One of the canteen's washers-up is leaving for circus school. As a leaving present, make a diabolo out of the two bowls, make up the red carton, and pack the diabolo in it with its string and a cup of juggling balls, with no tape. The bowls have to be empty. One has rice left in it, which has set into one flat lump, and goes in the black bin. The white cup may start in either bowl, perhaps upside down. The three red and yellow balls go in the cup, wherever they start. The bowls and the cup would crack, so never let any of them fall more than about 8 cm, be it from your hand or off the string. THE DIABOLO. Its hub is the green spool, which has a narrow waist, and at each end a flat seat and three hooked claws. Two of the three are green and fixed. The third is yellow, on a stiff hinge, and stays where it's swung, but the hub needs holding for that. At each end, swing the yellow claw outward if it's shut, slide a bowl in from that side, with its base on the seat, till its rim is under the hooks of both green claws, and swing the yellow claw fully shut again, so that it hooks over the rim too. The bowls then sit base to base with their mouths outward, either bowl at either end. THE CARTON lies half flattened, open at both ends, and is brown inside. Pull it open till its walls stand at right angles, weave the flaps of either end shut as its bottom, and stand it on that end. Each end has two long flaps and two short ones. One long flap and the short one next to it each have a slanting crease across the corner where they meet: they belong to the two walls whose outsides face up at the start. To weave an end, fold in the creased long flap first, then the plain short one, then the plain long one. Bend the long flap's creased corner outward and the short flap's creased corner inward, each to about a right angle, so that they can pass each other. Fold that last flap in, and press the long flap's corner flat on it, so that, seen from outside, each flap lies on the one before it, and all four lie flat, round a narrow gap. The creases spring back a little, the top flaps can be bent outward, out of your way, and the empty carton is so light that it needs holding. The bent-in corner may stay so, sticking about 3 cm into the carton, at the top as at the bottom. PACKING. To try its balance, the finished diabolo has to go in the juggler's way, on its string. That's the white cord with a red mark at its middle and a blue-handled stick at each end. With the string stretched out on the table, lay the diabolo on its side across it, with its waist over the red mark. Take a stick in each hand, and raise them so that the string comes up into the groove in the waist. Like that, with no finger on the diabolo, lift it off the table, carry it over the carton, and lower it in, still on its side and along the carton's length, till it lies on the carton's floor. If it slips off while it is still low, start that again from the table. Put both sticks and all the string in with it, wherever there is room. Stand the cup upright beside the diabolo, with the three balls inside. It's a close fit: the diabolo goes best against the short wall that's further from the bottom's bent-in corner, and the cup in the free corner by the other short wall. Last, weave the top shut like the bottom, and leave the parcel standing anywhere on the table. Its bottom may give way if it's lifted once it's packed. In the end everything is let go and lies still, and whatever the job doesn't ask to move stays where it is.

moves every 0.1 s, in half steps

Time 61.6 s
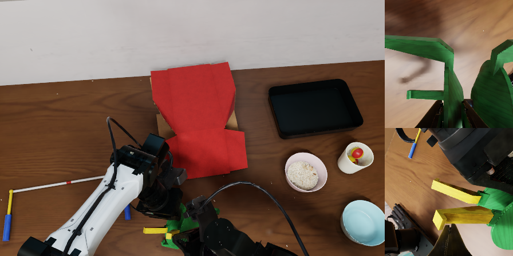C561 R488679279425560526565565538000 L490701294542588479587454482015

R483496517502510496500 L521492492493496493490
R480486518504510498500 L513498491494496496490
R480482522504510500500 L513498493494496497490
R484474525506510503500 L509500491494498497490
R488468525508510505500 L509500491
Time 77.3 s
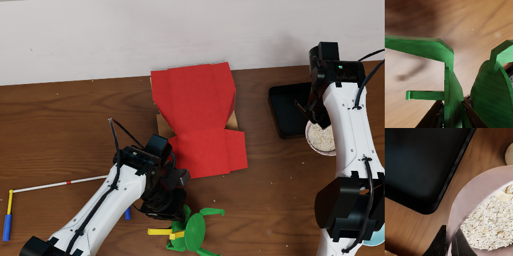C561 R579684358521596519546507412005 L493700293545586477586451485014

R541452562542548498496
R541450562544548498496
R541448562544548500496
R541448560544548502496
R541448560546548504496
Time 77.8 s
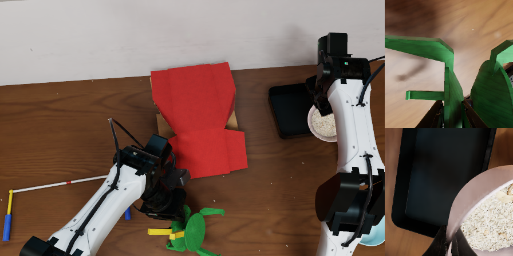C561 R586681370528590533521528406005 L493700293545586477586451485014

R541448558548546504496
R541450558548546504496
R539452556546544506496
R539458556545544508496
R539460556547544508496
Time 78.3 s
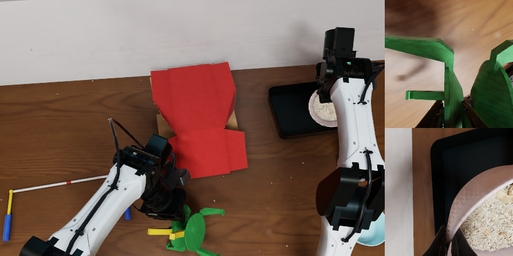C561 R592679383536581546496551414005 L493700293545586477586451485014

R542462554547542508496
R540464552547542508496
R540474550547542510496
R540484550545542512496
R537496541539540511496
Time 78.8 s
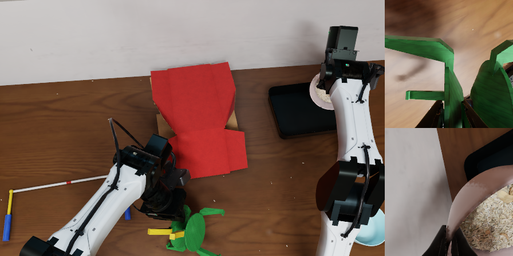C561 R599678395544568558475572435005 L493700293545586477586451485014

R535504535535536511496
R529494531533530509496
R521482516524522506496
R517486512520518506496
R517488513520516504496
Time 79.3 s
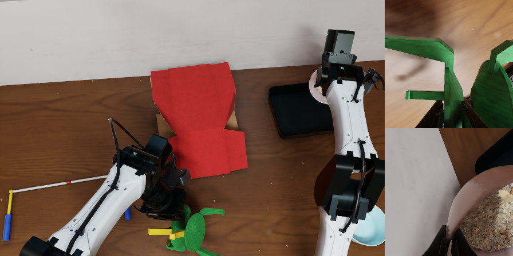C561 R603680401549562561463579451005 L493700293545586477586451485014

R517490515520514504496
R517494512516514503496
R517496512516514505496
R517496513516514505496
R515490513516512503496
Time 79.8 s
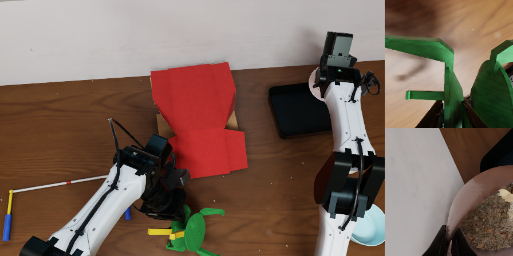C561 R605684403551559562458580458005 L493700293545586477586451485014

R511480511514510501496
R507468509514508501496
R507464507512506499496
R505460506512504499496
R505462506512504499496
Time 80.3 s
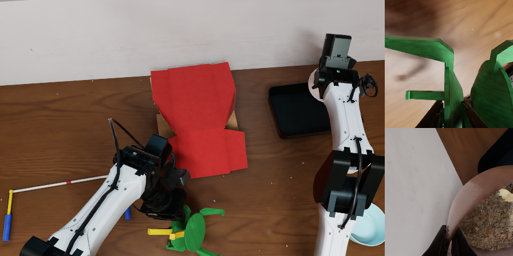C561 R606685404552559561456580460005 L493700293545586477586451485014

R505462506512504499496
R505462506512504499496
R505462506512504499496
R505462506512504499496
R504464504510502499496
R504464504510502499496
R504466504508502499496
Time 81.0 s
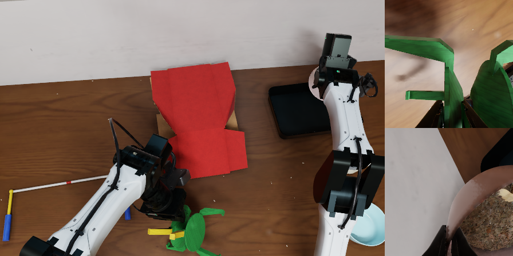C561 R606685404553558562456581461005 L493700293545586477586451485014

R504468504508502499496
R504466504508502499496
R504466504508502499496
R504466504508502499496
R504466504508502499496
R504466504508502499496
R504470502508502499496
R502478500
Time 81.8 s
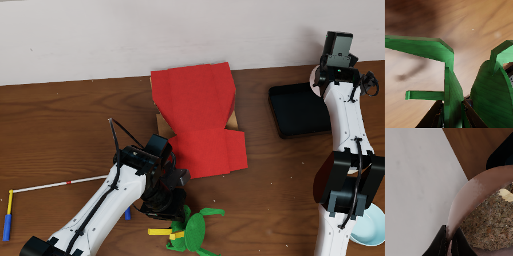C561 R606683405553557563456582463005 L493700293545586477586451485014

R502484500
R502484500
R500484500
R500484500
R500484500
R500490498517500491496
R500496498528500482496
R496512478524500478496
R490504471524498472496
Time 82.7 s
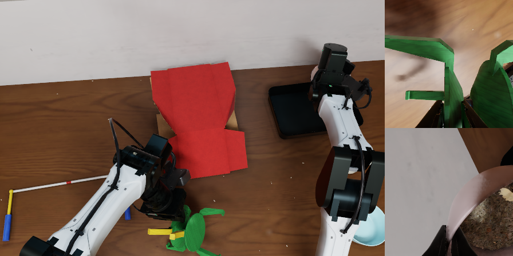C561 R608687407558539571462591481005 L493700293545586477586451485014

R483486468525498470496
R479480466525498468496
R471478465523498470496
R463482467519496469496
R454484470515496471496
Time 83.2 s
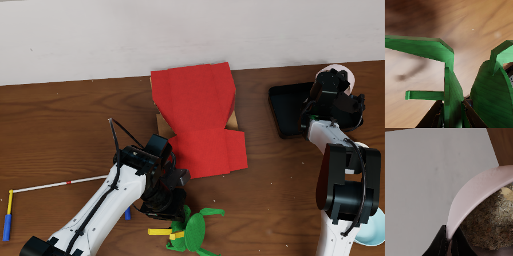C561 R609687402565509575480598505005 L493700293545586477586451485014

R456486474510494473496
R458498478506496476496
R465510487497494484496
R467520489493494487496
R465530489495494488496
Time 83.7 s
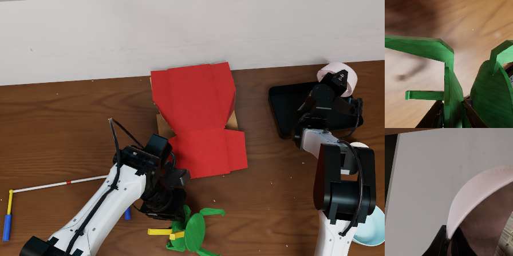C561 R607681398566493575491598517005 L493700293545586477586451485014

R461530489499494486496
R459542490497494484496
R462556495489492487496
R468558499483492490496
R470548499485492493496
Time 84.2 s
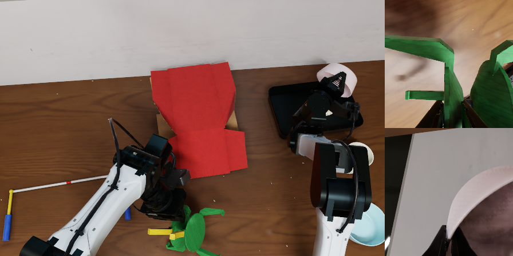C561 R605681396566484573497597523005 L493700293545586477586451485014

R472536502488492495496
R472538502486492497496
R472540504486492497496
R472540504486492497496
R470540503486492497496
R470540503486492497496
R470540503486492497496
R470540503486492497496
R472540504486490497496
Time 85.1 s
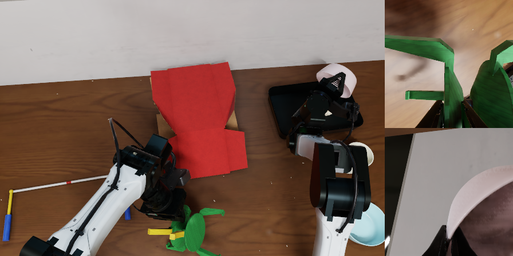C561 R605681396566484573498597523005 L493700293545586477586451485014

R476534504488492497496
R482530502490494497496
R482528502490494497496
R482528502490494497496
R482528502492494497496
R482526502492494497496
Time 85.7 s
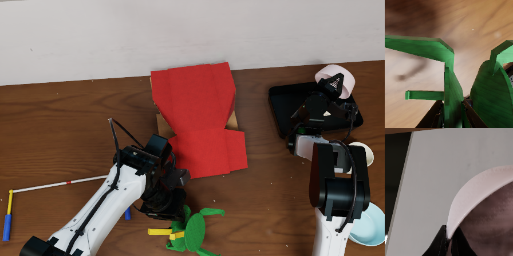C561 R604682396566485574499598521005 L493700293545586477586451485014

R482528502492494499496
R482524502492494499496
R482524502492494499496
R482524502492494499496
R482524502492494499496
R482524502492494499496
R486520503494494497496
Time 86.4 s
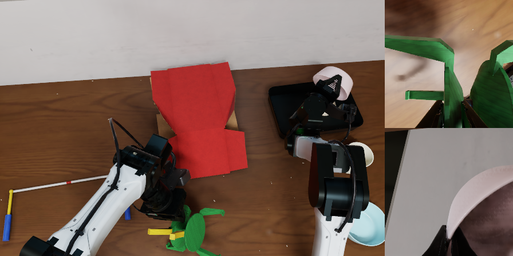C561 R603684396565486574498598519005 L493700293545586477586451485014

R490514503496494498496
R494508503
R496504504
R496502502
R496502502
R489458493487496509496
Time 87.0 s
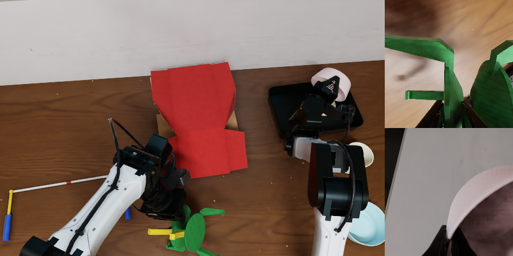C561 R602687396565491576498599514005 L493700293545586477586451485014

R481414484474494520496
R460360456485482517496
R465324463517484510496
R454346452516474505496
R449418443500468500496
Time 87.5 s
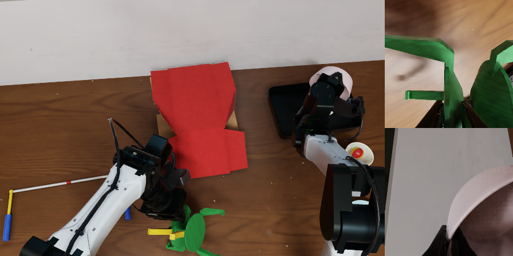C561 R596674388558508581491600497005 L493700293545586477586451485014

R440446433494462496496
R443436445501462492496
R439432445501460488496
R437434440501458486496
R441442445501462488496
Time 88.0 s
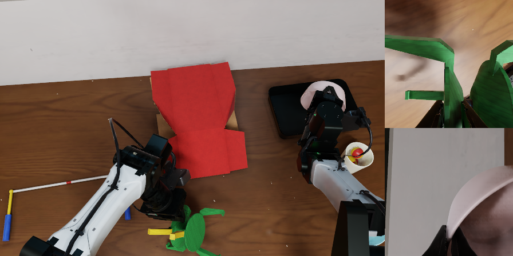C561 R586671375539513591496599487005 L493700293545586477586451485014

R439444443501460488496
R437448438501458486496
R441452443501462486496
R441452441501462486496
R439460437501460486496
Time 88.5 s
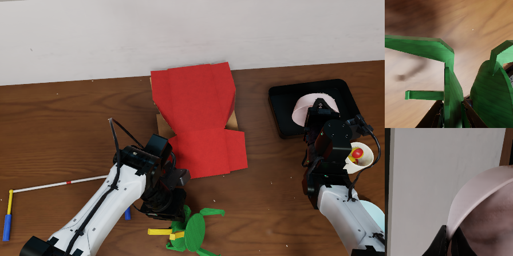C561 R576668362518518597505598481005 L493700293545586477586451485014

R443462439501462488496
R441462439503460486496
R439464435501460486496
R447468439501464488496
R445464437503462488496
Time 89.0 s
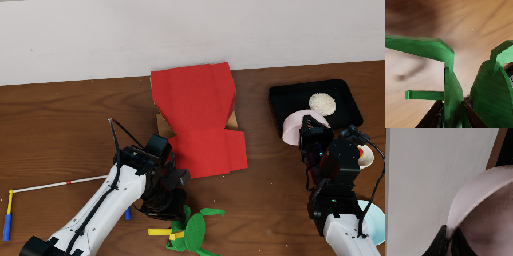C561 R565667349496523597515596477005 L493700293545586477586451485014

R444466433503460486496
R447470437503462486496
R447466435505462486496
R444472431501460486496
R449474437503464488496
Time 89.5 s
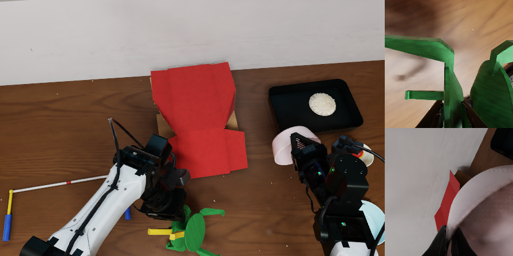C561 R555666336476531592527593476005 L493700293545586477586451485014

R447470437505462488496
R442474431503460488496
R445472437505462488496
R441464437507460489496
R440466433505458488496
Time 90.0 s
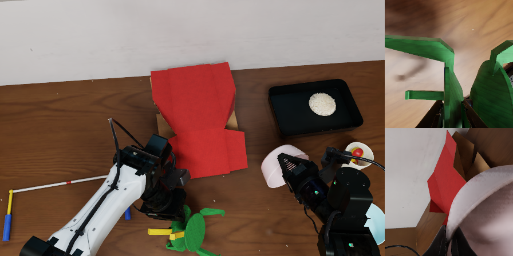C561 R546669322459541581537589474005 L493700293545586477586451485014

R445458441509462489496
R443442443515460489496
R441438439515458489496
R447442443515462491496
R445444443517460491496
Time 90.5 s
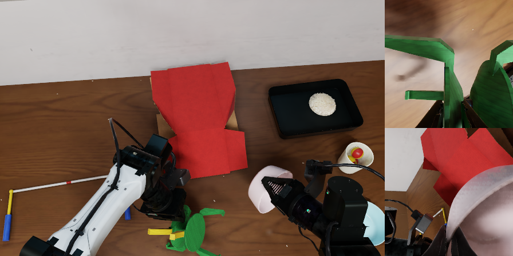C561 R536670308444549566548585478005 L493700293545586477586451485014

R443452439513460491496
R449454443513462493496
R449456443514464495496
R447460439512462495496
R451462442510466495496
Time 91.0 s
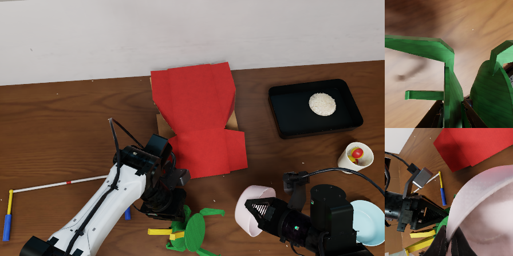C561 R526671295432556548557581487005 L493700293545586477586451485014

R451462442510466495496
R453464444510466497496
R458468448510470497496
R475466470512482499496
R480464476512486501496
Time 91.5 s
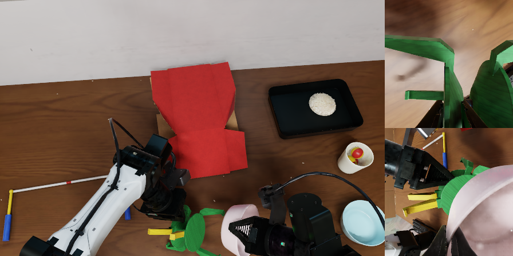C561 R518673283426560531563578497005 L493700293545586477586451485014

R482464480512488501496
R480464478510486501496
R483466483510490501496
R485464487510492503496
R487464489510494503496
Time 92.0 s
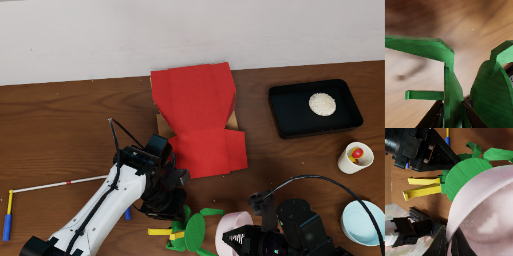C561 R515673278426562524565576503005 L493700293545586477586451485014

R489464491510494505496
R489464491510496505496
R489466491508496505496
R490466495508498505496
R496464500507500507496
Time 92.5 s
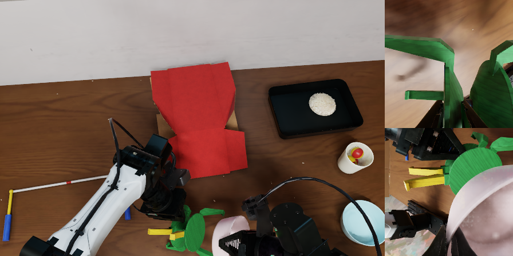C561 R513673275425563520566575506005 L493700293545586477586451485014

R498464504507502507496
R498464504507502507496
R498464504507502507496
R498464504507502507496
R497464506507502507496
R497464506507502507496
R498462504507502507496
R498464504507502507496
R497464506507502507496
R497464506507502507496
R497464506507502507496
R497464506507502507496
R497464506507502507496
R497464506507502507496
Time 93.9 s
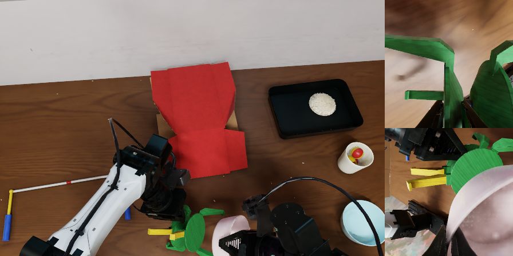C561 R513672276425563521565575507005 L493700293545586477586451485014

R498472504505502506496
R500484502
R500492500
R500492500
R500492500
R500492500
R500492500
R500492500
R500494502
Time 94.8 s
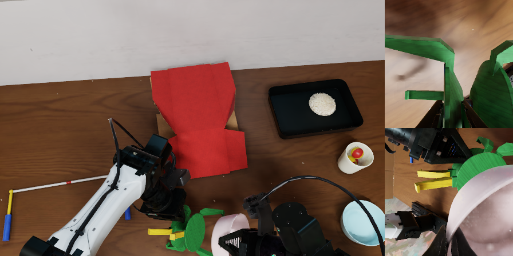C561 R513670276424562522564576507005 L493700293545586477586451485014

hold
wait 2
R482506502504502502496
R463514505506504504496
R457532504504506502496
R465558505494512496496
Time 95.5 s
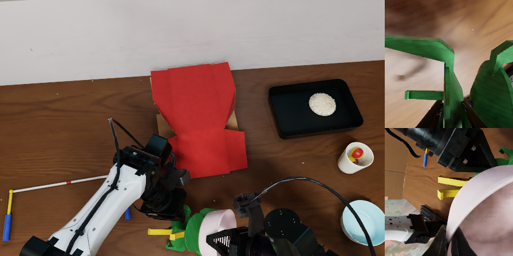C561 R505666277419554525558580515005 L493700293545586477586451485014

R471566510491512491496
R473564514491512491496
R487560511491510489496
R489558507491506489496
R487554507493504491496
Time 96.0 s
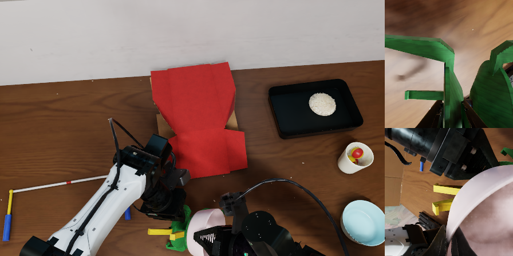C561 R499671279421555527559580511005 L493700293545586477586451485014

R484550505495502492496
R494550499495502492496
R496548498495502492496
R496546498495502492496
R492548499495502492496
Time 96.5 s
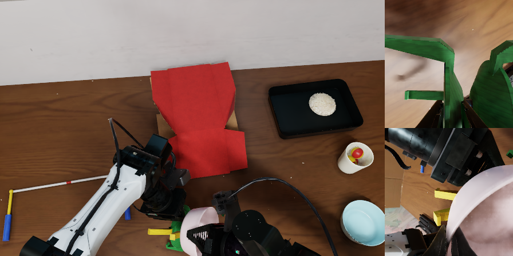C561 R496672280421555527559580511005 L493700293545586477586451485014

R492550499495502492496
R494550499495502492496
R498548498495502490496
R500546496495502490496 L504496498
R504544494495502492496 L506496497
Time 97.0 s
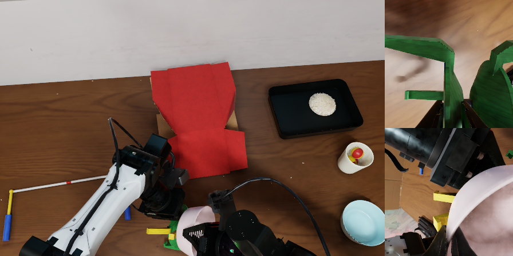C561 R494674281421555528559580510005 L492701293543587478587453485014

R504542494493500491496 L506496497
R504542494493500491496 L506496497
R504542494495500492496 L506496497
R504542494495500492496 L506496497
R504542494495500492496 L506496497
R504542494495500492496 L506496497
R504542494495500492496 L506496497
R504542494495500492496 L506496497
R504542494495500492496 L506496497
R507540493493500491496 L506496497
